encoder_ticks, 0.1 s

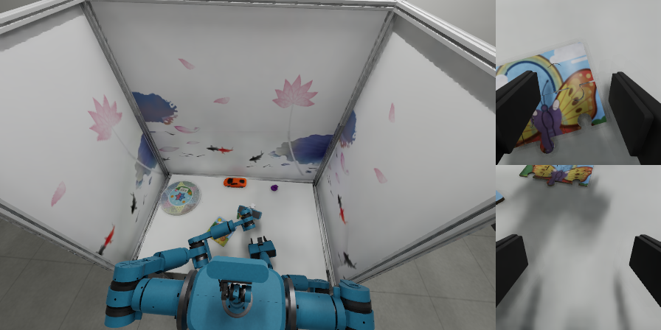R joints 115 -88 2 110 -24 -94 -109, 374 -73 59, 76 19 -63, 25 -97 1, 72. L joints -119 -114 153 -70 6 85 -50, 562 -27 46, 47 -14 -87, -28 -96 0, 50. Camera -83 -29 1294, 65 4 -76, 8 -100 1
3355,1044,2073,3295,1771,974,811,72,694,755,3789,1250,2117,3012,1476,50

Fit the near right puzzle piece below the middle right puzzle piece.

3355,1044,2073,3295,1771,974,811,72,707,776,3793,1203,2109,3035,1489,44
